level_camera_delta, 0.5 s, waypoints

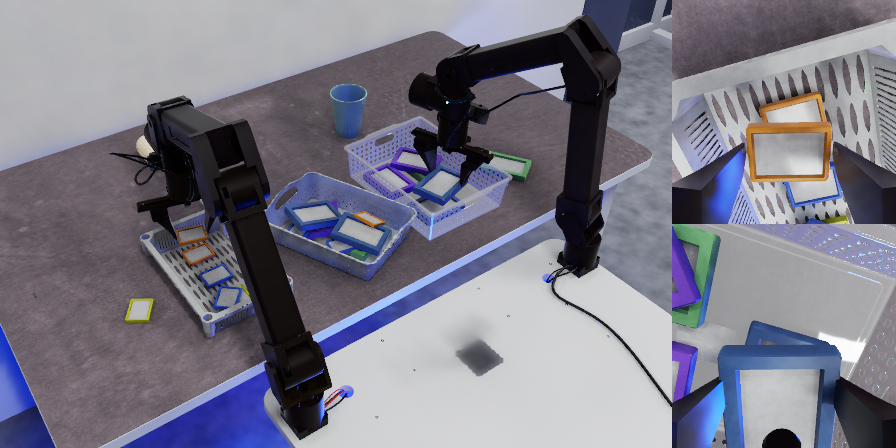R 225 887 1221, 1 100 0, 79 -1 -61, 66. L -268 890 1055, 1 100 -2, 94 0 35, 57. Camera 955, 0 64 77, 100 0 0

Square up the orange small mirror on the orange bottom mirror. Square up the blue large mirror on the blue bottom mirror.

R496479492500531500495 L505480501500469500490
